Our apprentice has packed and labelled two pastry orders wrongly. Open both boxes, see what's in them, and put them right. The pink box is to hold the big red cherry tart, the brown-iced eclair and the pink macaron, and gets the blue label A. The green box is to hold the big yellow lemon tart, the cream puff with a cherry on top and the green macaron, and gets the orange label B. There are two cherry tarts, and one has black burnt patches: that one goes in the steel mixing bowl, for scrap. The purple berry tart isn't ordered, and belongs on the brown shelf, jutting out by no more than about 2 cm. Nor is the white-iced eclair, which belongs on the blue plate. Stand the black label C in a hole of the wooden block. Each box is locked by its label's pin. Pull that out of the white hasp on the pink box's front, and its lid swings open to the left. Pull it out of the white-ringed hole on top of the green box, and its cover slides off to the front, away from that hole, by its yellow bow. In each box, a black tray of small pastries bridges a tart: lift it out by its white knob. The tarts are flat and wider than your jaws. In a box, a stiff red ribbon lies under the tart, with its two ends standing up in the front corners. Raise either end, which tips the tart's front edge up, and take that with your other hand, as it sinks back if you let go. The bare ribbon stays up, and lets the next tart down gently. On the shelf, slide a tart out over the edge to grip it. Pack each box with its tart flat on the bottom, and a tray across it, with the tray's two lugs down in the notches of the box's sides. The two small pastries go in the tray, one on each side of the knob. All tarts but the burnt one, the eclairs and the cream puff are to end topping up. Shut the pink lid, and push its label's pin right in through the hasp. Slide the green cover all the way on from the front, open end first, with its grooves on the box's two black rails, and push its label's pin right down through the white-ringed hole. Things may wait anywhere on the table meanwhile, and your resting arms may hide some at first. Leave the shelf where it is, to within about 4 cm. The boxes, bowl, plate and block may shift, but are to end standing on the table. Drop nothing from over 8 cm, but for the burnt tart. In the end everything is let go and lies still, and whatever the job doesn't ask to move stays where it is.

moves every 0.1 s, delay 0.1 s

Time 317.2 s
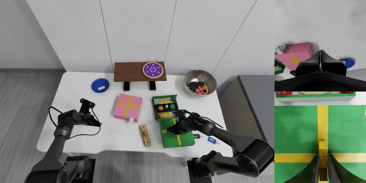C558 R565726323495598520599503511011 L447708335514592537407499536000

R495520507 L460485501512482505500
R499516513 L457484499513479505500
R500512514 L458483499514478505500
R501507510 L459483499514479506500
R501503508 L462483499513481506500
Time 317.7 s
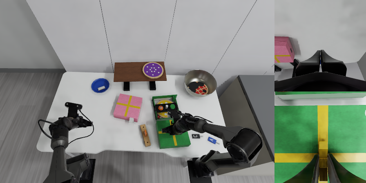C558 R563731326496598519600502510011 L432704333498586550401492509000

R501502505 L469485500510484505500
R502501504 L474486500509487505500
R502501504 L477488500508489505500
R502501504 L479489500507490505500
R501501504 L481489500507491505500
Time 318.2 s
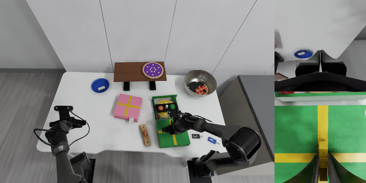C558 R563731326496598519599502510011 L423702331485582556401489490000

R501501504 L483489501507493504500
R501501503 L484490500506494505500
R502501502 L487491501505496505500
R502501502 L492494502502498504500
R501501502 L495497501500500503500
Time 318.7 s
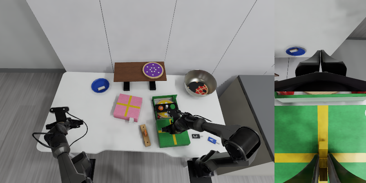C558 R563732327497598519599501510011 L420701331480580557402488483000

L495498501
L496496501501501503500
L496496501501501503500
L496496501501500503500
L496496502
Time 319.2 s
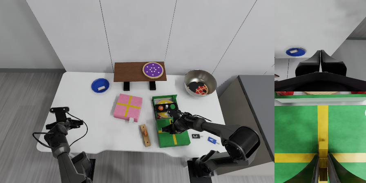C558 R563732327497598519599501510011 L420701330480580557402488484000

L496495502
L495495502501500503500
L495495502502500503500
L495495502502500503500
L495495502501500503500
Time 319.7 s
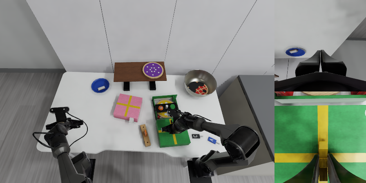C558 R563732327497598519599501510011 L420701330480580556402488484000

L496495502502500503500
L496495502502500503500
L495495502502500503500
L495495502502500503500
R500500503 L495495502502500503500
R499500507 L495495502502500503500
R499500511 L496495502
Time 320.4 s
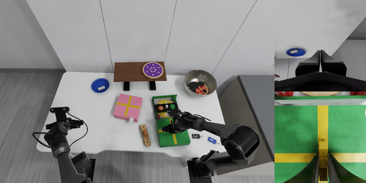C558 R563732328497598519599501510011 L420701330481580557402487484000

R498501512 L496495502
R498501512 L496495502
R498500512 L495495502502499502500
R497500512 L495495502502499502500
R498500510 L495495502501499503500
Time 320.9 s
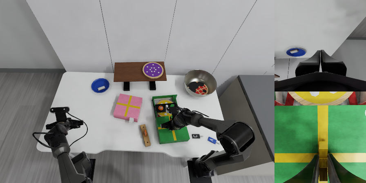C558 R562732334498598520599500512011 L420701330481580557402487484000

R498500508 L495496502
R498500507 L495495502502499502500
R498500508 L495495502502500503500
R498501507 L495495502502500503500
R499501506 L495495502502500503500
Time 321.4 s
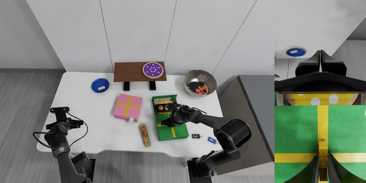C558 R562732338498598520599500511011 L420701330481580556402487484000

R499500502 L495495502502500503500
L496495502502499502500
L496495502
L496495502
R499501498 L495495502502499503500
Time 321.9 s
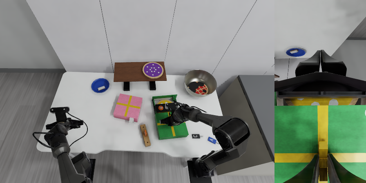C558 R562732339497598520599500511011 L420701330481580556402488484000

L495495502502499503500
L495495502502500503500
L495495502502500503500
L495495502502500503500
L495495502502500503500
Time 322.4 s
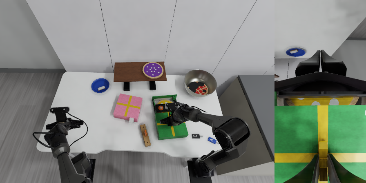C558 R562732339497598520599501511011 L420701330481580556402488484000

L496495502502500503500
L496495502502500503500
L495495502
L495495502502499503500
R500500506 L495495502502499503500
R499500513 L495495502502499502500
R499500520 L495495502502500503500
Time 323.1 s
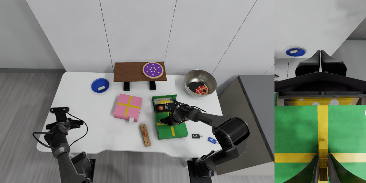C558 R561732340497598519599501510011 L420701330481580556402488484000

R499500524 L495495502502500503500
R499500524 L495495502502500503500
R499500522 L495495502502500503500
R499500518501499499491 L496495502
R500500512 L496495502
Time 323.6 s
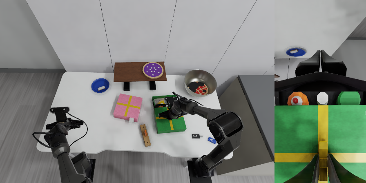C558 R560732350497598519599501510010 L420701330481580557402487484000

R500501510 L496495502
R500501510 L495495502
R500500511 L495495502502499502500
R500500511 L495495502502499502500
R500501510 L495496502501499503500
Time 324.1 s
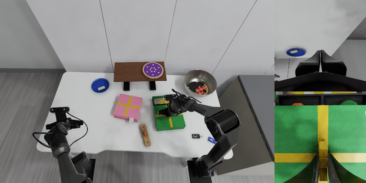C558 R560732353497598519599501510011 L420701330481580557402487484000

R500501510 L496495502501499503500
R500501507 L495495502502499503500
R501501505 L495495502502500503500
R501501503 L495494502502500503500
R501501502 L495494503502500503500
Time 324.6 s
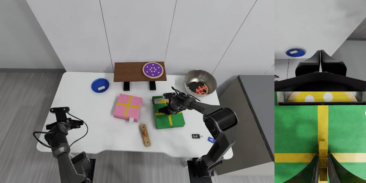C558 R560732355497598519599501511011 L420701330480580556402487484000

R501501502 L495495503502500502500
L495495502502500502500
L495495502502500503500
L496495502502500503500
L496495502502499502500
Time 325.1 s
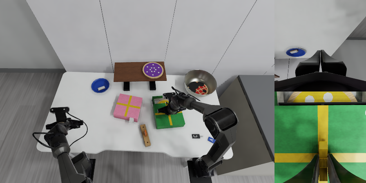C558 R560732356497598519599501511011 L420701330481580556402487484000

L495495502502499502500
L495495502502499502500
L495495502502499503500
L496495502502500503500
L495495502502499502500
R500500509 L495495502501500503500
R499500518 L495495502502500503500
R498499523 L496495502502500503500
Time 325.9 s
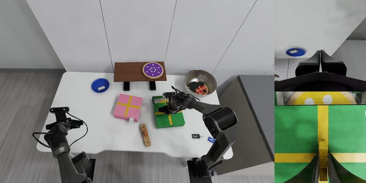C558 R559732358497598520599501510011 L420701330481580556402488484000

R497500521 L495495502501500503500
R498500515 L496495502502499503500
R498500511 L495495502502499503500
R499500508 L495495502502500503500
R499500506 L495495502502500503500
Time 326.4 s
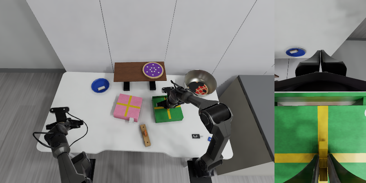C558 R559732367497598521599501511011 L420701330481580556402488483000

L495495502502500503500
R500500501 L495495502502500503500
R500500502 L495495502502500503500
R499500504 L495495502502499503500
R500500503 L496495502502499502500
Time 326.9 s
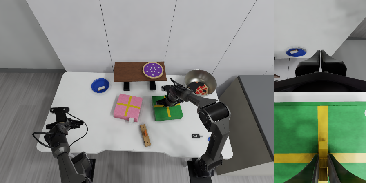C558 R558732370497598521599501511011 L420701330481580556402488484000

L495495502502499502500
L495495502502500503500
R500500498 L495495502502500503500
R500500497 L496495502502500503500
R500500498 L495495502502499503500
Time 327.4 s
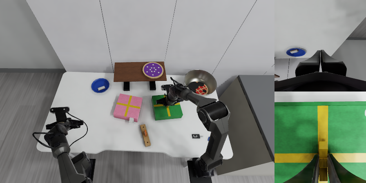C558 R558732370497598521599501511011 L420701330481580557402488484000

R500500498 L495495502502499502500
R500500498 L495495502502499503500
R500500498 L495495502501500503500
R500500498 L495495502502500503500
R500500498 L495495502502500503500
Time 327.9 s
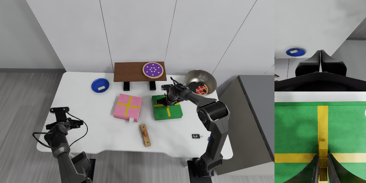C558 R558732370497598520599501511011 L420701330481580556402488484000

L495495502502500503500
L495495502502499503500
L495495502502499502500
R499500499500500500520 L495495502502499502500
R499500499500500500520 L495495502501500503500
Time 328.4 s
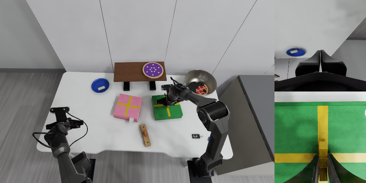C558 R558732370497598520599501511022 L420701330481580557402488484000

R500500499500500500515 L496495502501500503500
R500500499 L495495502502500503500
L495495502502500503500
L495495502502500503500
L496495502502500503500
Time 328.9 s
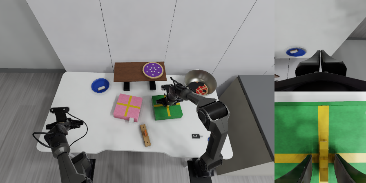C558 R558732370497598520599501511030 L420701330481580557402488484000

R501483497 L496495502502499503500
R502467494 L495495502
R500465488500492497500 L495495502502499503500
R497467486502484496500 L495495502502500503500
R493477484502478495500 L495495502502500503500
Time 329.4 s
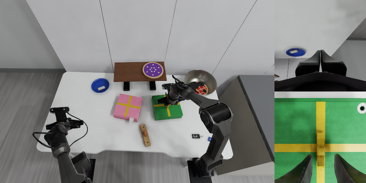C558 R558724366498598518598498519030 L420701330481580556402488484000

R490482483502476495500 L494495502502500503500
R487487481501475495500 L495495502502500503500
R485489479501475497500 L496495502502500503500
R484491478500474497505 L496495502502499502500
R484492477500474498505 L495495502502499502500
